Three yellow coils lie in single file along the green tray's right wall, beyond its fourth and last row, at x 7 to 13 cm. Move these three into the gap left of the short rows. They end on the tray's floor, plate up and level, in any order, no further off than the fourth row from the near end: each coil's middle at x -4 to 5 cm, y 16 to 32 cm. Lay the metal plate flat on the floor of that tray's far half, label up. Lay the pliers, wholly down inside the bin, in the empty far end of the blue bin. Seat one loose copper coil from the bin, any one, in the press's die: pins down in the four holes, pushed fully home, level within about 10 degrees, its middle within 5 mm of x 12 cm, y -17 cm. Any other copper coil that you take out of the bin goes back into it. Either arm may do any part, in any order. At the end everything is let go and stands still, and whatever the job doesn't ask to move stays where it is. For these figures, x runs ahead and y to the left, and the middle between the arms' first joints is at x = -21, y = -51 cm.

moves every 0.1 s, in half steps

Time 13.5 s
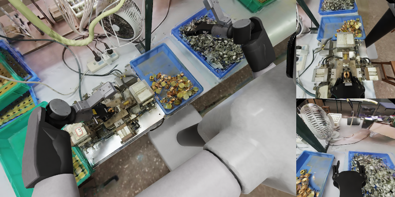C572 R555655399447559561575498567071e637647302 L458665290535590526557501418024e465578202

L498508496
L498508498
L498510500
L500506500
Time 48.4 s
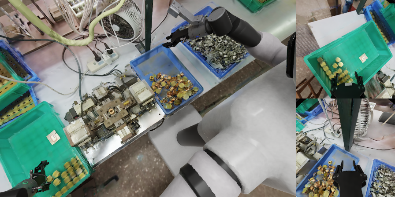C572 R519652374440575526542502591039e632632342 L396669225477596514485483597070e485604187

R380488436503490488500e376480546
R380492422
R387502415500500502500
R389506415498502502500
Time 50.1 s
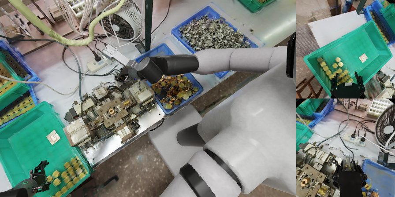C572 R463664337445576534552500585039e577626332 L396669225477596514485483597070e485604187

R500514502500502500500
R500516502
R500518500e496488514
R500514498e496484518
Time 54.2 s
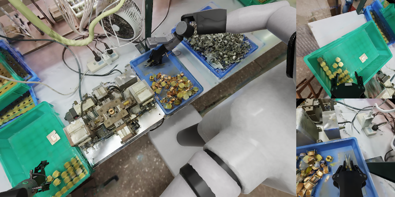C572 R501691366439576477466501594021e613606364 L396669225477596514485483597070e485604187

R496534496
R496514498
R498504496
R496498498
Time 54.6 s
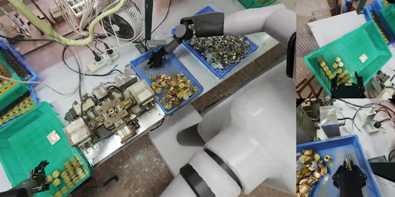C572 R501694366439576477466501594021e612608363 L396669225477596514485483597070e485604187

R496498498
R496498498
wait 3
R500498500500500500518
R500498500500500500518
R500498500500500500514
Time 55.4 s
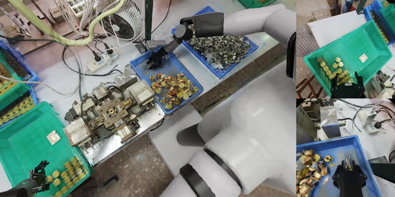C572 R501694366439576477466501594036e612608363 L396669225477596514485483597070e485604187

hold
hold
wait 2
R500478502
R500456502
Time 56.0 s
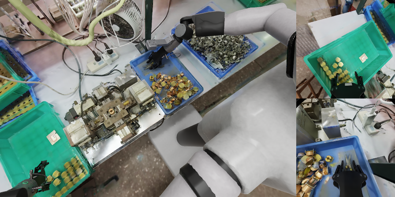C572 R501691365439576477466501594037e614607364 L396669225477596514485483597070e485604187

R512420501502500502533
R530400497502500502533
R548396499500500502521
R559400497
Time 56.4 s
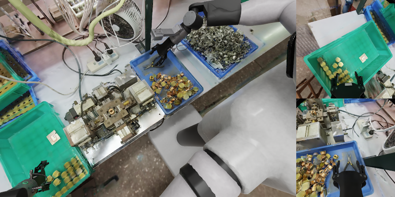C572 R506675364439576477466501594069e623600367 L396669225477596514485483597070e485604187

R551426498e564478499
R534448498e545490495
R517480496
R506496499
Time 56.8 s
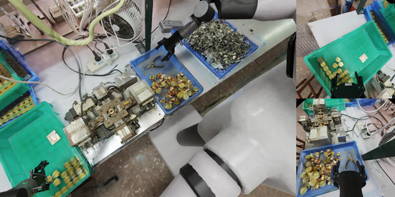C572 R514664364439576477466501594070e632596367 L396669225477596514485483597070e485604187

hold
hold
hold
hold
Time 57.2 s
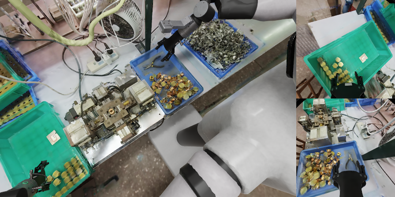C572 R514664364439576477466501594070e632596367 L396669225477596514485483597070e485604187

hold
hold
hold
hold
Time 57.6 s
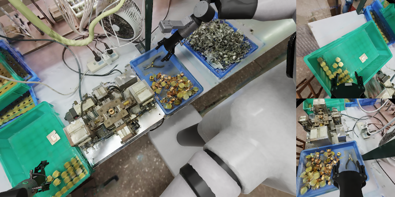C572 R514664364439576477466501594070e632596367 L396669225477596514485483597070e485604187

hold
hold
hold
hold
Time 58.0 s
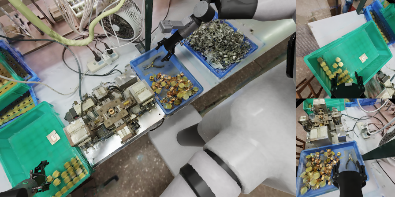C572 R514664364439576477466501594070e632596367 L396669225477596514485483597070e485604187

done
